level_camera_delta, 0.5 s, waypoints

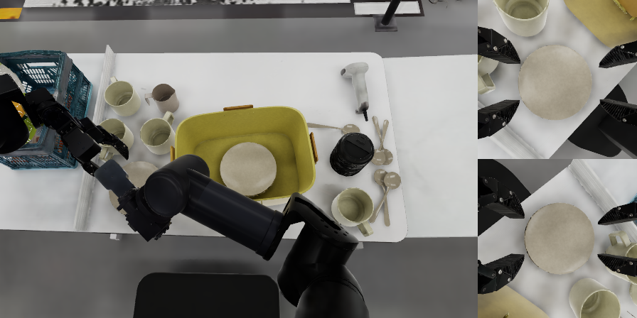R -263 784 156, -24 95 22, 71 1 71, 62. L -385 787 281, 21 96 -20, -71 1 -70, 62. Camera 845, -5 94 35, 100 5 0

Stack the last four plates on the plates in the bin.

R497511498499503499501 L498511502499502501501
